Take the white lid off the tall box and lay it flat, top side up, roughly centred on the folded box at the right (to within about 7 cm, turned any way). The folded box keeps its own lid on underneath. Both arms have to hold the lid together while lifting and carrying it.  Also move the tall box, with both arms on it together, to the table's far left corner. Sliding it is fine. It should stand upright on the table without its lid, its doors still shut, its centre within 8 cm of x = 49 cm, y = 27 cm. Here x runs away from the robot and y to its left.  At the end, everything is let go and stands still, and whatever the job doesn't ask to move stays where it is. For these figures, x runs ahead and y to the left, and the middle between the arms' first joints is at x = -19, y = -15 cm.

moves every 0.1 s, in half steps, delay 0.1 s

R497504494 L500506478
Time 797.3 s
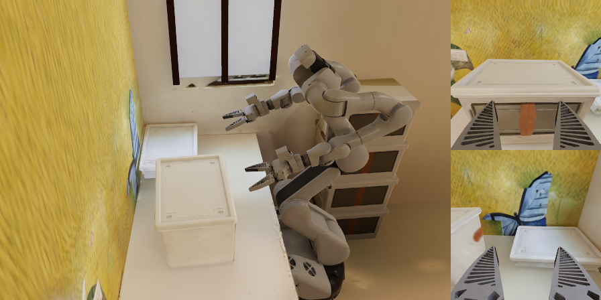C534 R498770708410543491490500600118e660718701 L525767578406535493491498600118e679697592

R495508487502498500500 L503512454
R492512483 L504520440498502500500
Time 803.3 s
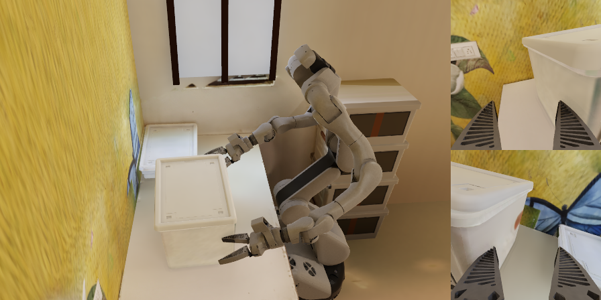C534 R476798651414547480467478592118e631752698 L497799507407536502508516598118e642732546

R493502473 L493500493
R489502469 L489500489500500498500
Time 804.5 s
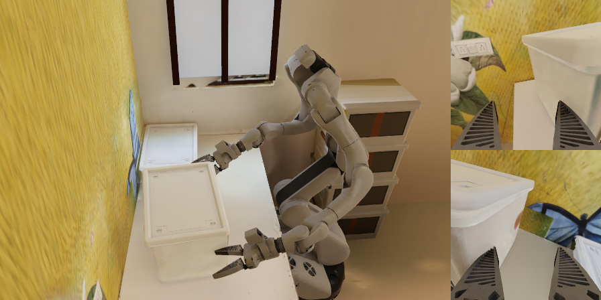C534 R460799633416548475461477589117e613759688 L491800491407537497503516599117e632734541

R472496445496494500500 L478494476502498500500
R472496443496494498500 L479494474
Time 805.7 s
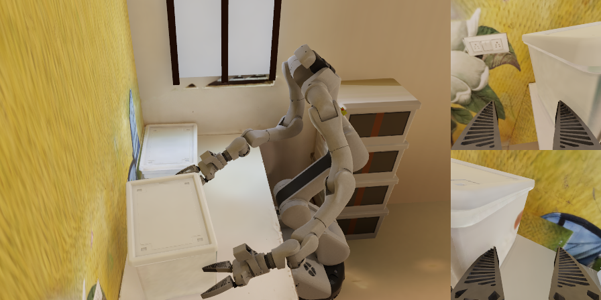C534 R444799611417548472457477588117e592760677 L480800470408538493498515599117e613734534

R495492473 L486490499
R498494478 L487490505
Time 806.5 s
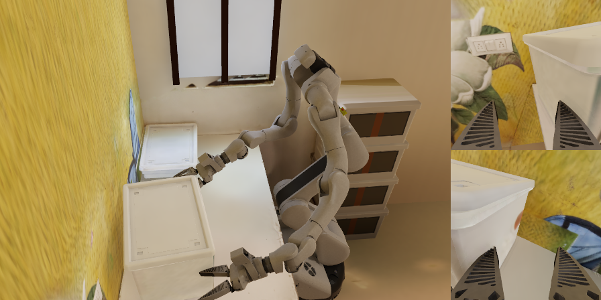C534 R442799607417548472457477587117e586761678 L478800466408537492498515599117e608733532

R506496484 L495492514
R506496484 L495492514
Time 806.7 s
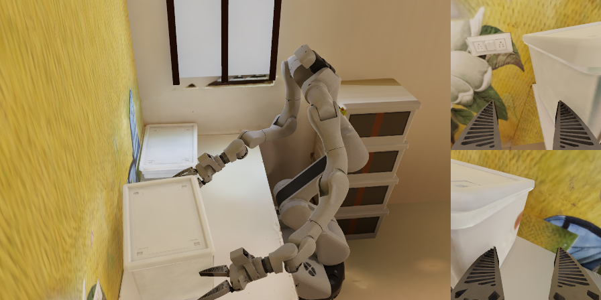C534 R442799607417548472457477587117e585761678 L478800466408538493498515599117e607733532

R505496486 L495492512
R505496486 L495492512
R506496484 L495492514
R506496484 L495492514
R505496486 L493492511
R494480495506494505500 L496482500490506503500
R483466506515490508500 L499472488480508502500
R470452517525488513500 L498462478470508501500
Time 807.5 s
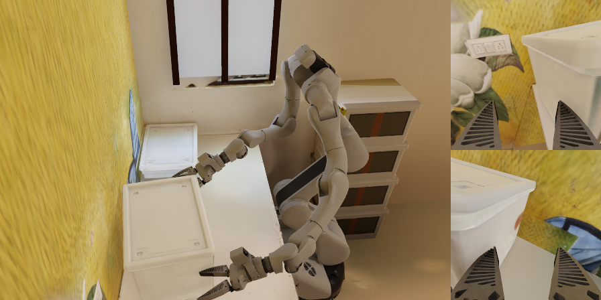C534 R441797607417547471455474586117e584761679 L478798466407537493500520598117e607732531

R463450528530488517500 L499460472464508500500
R465454523532488517500 L495460475462510500500
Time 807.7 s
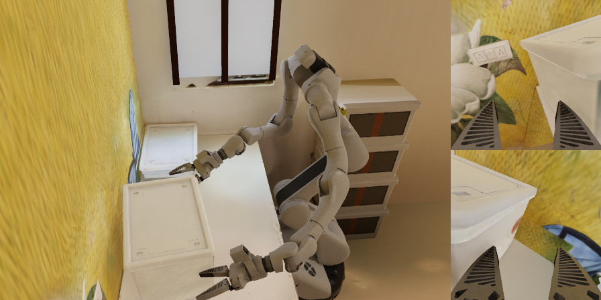C534 R438791608416546472453464581117e580762682 L477794463407536491503531595117e607731530

R466456517532488517500 L490460479460510500500
R469458507532488517500 L482456484460512500500
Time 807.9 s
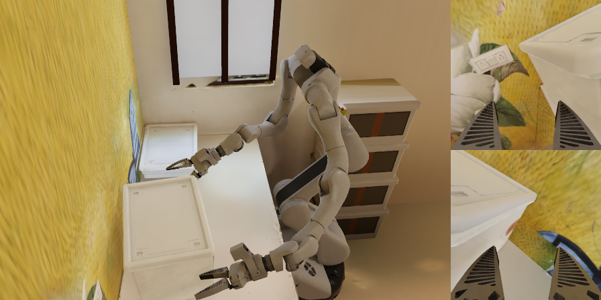C534 R435787609414544473452452574117e575762685 L477791461407535489506543590117e606729529

R470460503532490517500 L477454492462512500500
R472464497532490517500 L471452493464512500500
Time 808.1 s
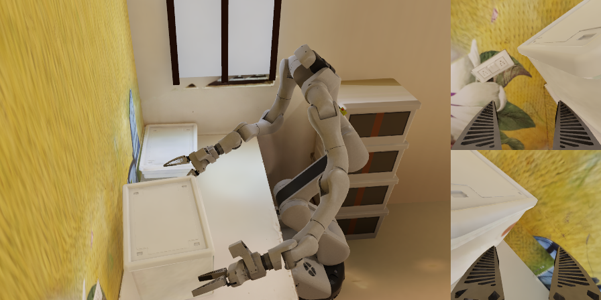C534 R433782608413541474453441565117e569762688 L475787460407534488510555583117e605727528

R475468493533488515500 L466454500462512500500
R475468489533488515500 L464452502462512500500
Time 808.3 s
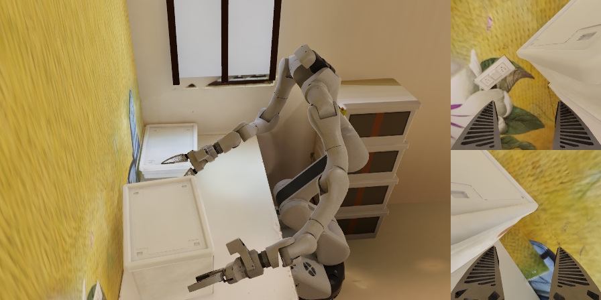C534 R431778606412539475454431556117e564761689 L472784459407533487513566574117e604725527

R473466489532490517500 L461452510464514498500
R473466485532490517500 L458450514464516498500
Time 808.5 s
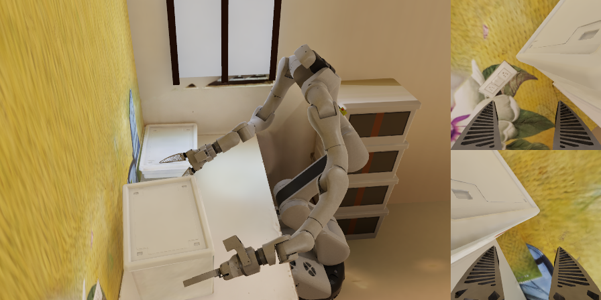C534 R430775603411537475455423546117e558759690 L469780459406533486517575564117e603723526

R474466483532490517500 L456448516464518500500
R472462483530490517500 L456450518464518502500
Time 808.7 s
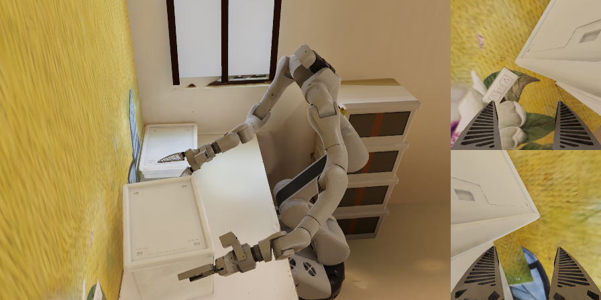C534 R429772600409535475458416534117e552757691 L465776461406532487521582553117e601721525

R472462483530490517500e454474493 L456450514464516502500
R469460485530490517500e457472491 L456450518464516500500
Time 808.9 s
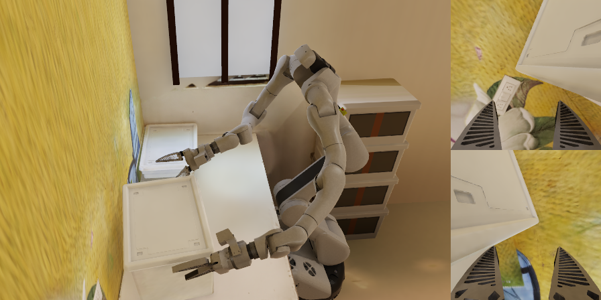C534 R427768597408532475463410523117e547754691 L461773462405531489524588541117e598718524

R474464477531490515500 L458450520464516500500
R472458481529490515500 L460452522466516500500
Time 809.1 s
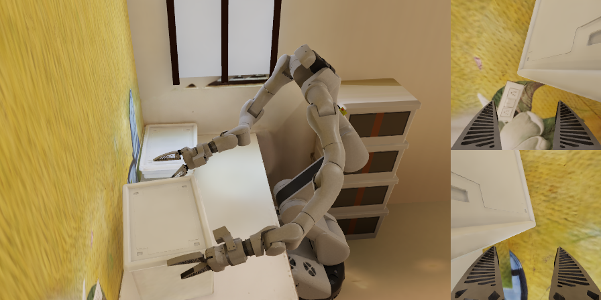C534 R425765594408529475467406511117e543752690 L457769464405530489526593528117e596716523

R467452487527492515500 L462454522470516501500
R469458493521494512500 L468460519476514502500
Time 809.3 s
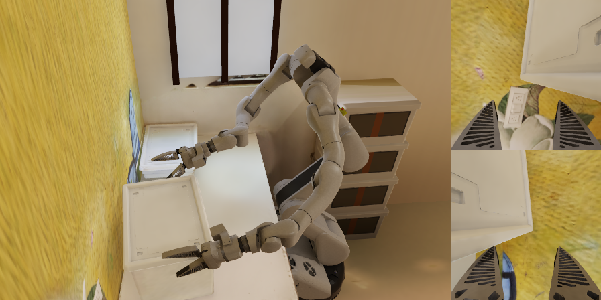C534 R423762591407527474471404501117e538748690 L454765466405529491528595515117e594714523

R472464497517494510500e478482500 L474464513480512502500
R486478499510496505500e494496499 L487478509488508501500
